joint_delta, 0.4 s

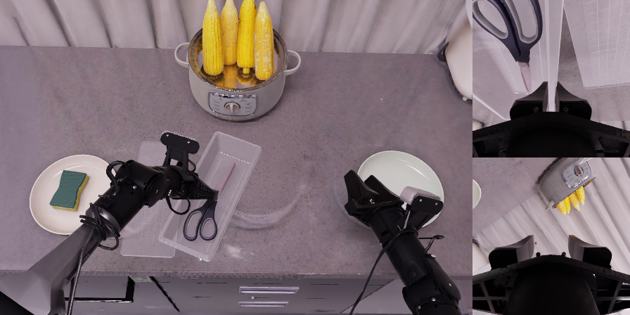R joints -4 61 -29 -55 -26 85, 337 -245 196, 94 27 -19, -12 81 57, 52. L joints -29 101 -78 -3 43 -6, 384 82 91, 43 -26 -87, 38 92 -8, 8. Camera 16 -8 856, 49 -1 -87, 0 -100 1

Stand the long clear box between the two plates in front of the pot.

R500500500500500500501 L449560453488490520492
